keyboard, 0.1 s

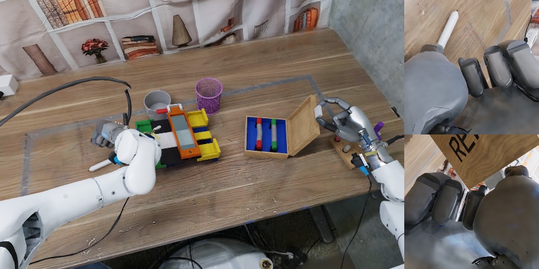R 336 712 548, -97 4 25, -24 1 -97, 40, tips -37 -145 229, -33 -193 229, -10 -145 131, 11 -149 125, 27 -153 115. L -277 820 487, -46 88 -14, -47 -11 88, 36, tips -30 142 236, -29 187 236, -4 146 139, 19 148 135, 33 153 123. Camera 875, 0 83 55, 100 0 0

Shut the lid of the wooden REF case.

R> x7 thumb 0 -1 0 index 0 1 0 L> z2
